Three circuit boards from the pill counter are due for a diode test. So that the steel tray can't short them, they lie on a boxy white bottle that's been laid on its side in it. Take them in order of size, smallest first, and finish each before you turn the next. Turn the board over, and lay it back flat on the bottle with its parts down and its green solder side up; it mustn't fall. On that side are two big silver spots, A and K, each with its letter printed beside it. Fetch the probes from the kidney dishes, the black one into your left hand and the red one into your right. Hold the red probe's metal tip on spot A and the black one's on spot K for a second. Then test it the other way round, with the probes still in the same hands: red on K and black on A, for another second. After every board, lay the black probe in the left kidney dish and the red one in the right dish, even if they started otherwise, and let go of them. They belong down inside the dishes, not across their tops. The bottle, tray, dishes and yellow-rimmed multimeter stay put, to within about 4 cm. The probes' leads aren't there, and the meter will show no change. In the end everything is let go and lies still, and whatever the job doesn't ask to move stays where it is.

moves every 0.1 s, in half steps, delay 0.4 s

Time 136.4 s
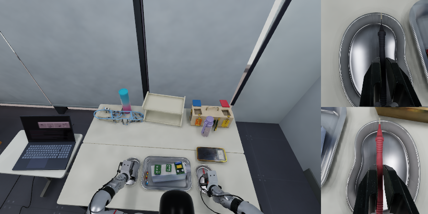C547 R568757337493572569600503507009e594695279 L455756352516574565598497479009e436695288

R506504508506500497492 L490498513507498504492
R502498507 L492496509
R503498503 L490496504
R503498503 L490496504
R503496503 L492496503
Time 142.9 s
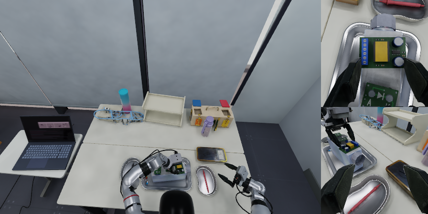C547 R580716338424517563564501577077e594690275 L526737349560580509517499401058e466699318

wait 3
L500462500500500494490
L500424500500502489490
L501410496501504462490
L504420490502510438490
R462484505506488514500 L505426489503512422490
R425468509512476531500 L512418487507514418490
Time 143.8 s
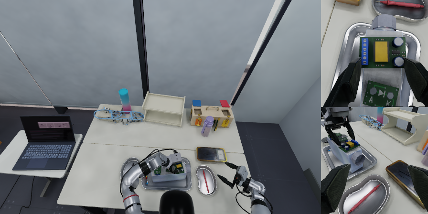C547 R580716338424517563564501577081e594690275 L525732350561578510517500401058e464699317

R386450512519462546500 L511412488510514415490
R369442513522456555500 L505410489511512416490
R362434511524452559500 L500410494511510416490
R360434510524452559500e476586560 L498412493508512416490
R369436510522454555500e460592567 L494416494508510416490
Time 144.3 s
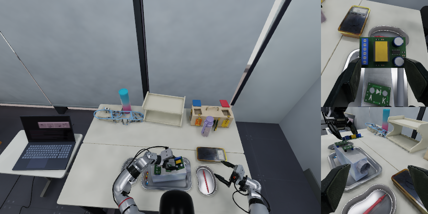C547 R570712340416502555555505584081e594694278 L525719348592538505509491401058e456705312

R376438508525458549500 L489418495507510418490e542562491
R404448508522468535500 L487424493507508421490e551554493
R427462504516476527500 L484430496505506425490
R459480499510486513500 L484446496504504443490
R477492495507492504500 L487458496503504456490
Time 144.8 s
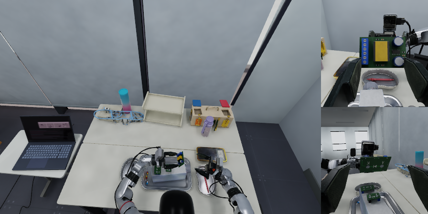C547 R540699343414453520519507598081e588709289 L525703347597477498496493400058e458718308

R489496492504496498500 L493478496502504474490
R487494490504494498500 L497488494500504486490
R486494492504494498500e492510503 L500494494
R489496492504494498500e492510503 L501494493
R493494496 L503496491
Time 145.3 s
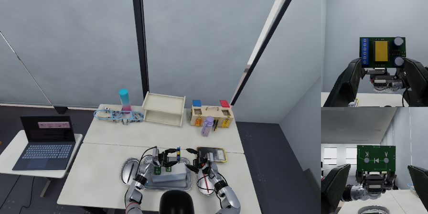C547 R532695345419442511511503599081e581715297 L523692346580441494492499400058e466725308

R497498497 L503496491
R496500499 L504496493
L504498496
hold
hold
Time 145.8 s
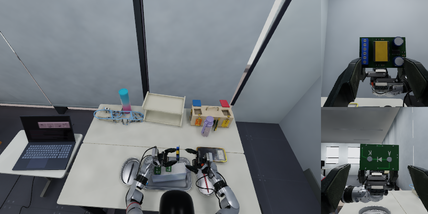C547 R531694344418443508509502600081e581716297 L522692346579439494492499400058e468725308

hold
hold
hold
R482486502
R462474505
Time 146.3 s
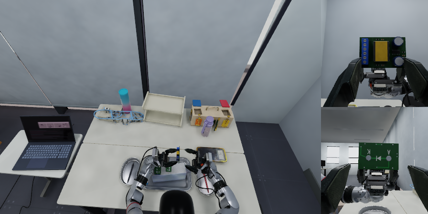C547 R531694344418443508508501600081e580716298 L523692346579439494491498400058e468725307

R458472504
R465482502
R473486502
R475486501
R483490500
R490496499
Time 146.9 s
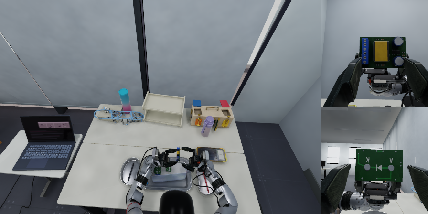C547 R525690345418443507508501600081e579715300 L523692346579439493491499400058e468725307

R496500499
hold
hold
hold
R497500500499500499479
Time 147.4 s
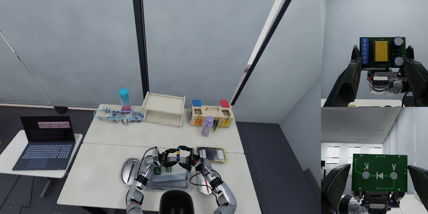C547 R522688345418443507508501600081e578715301 L523692346579439493491499400058e468725307

R499500501500500500479
R500500500500500500489
R500500500500500500489
R500500500500500500489
hold
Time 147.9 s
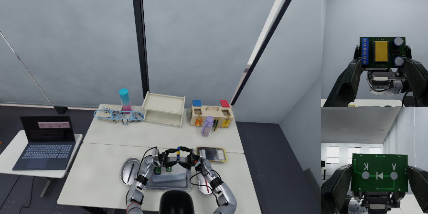C547 R522688345418443508508501600072e578715301 L523692346579439493490499400058e468725307

hold
hold
hold
L500500500501500501516
L500500500501500501516
L500500500500500500510
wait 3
L470524502
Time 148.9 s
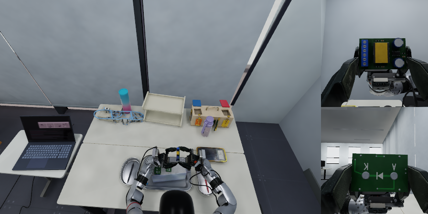C547 R522688345418443508508502600072e578715301 L523691346579439493490499400072e467725307

L442546505499498501500
L408556509495486520500
L391552509492476537500
R501516501498500482490 L388542504490470551500
R502532504496500463490 L395532502490468554500
R500552506495500442490 L394530504490466557500
R500564506493498432490 L393532505490466557500
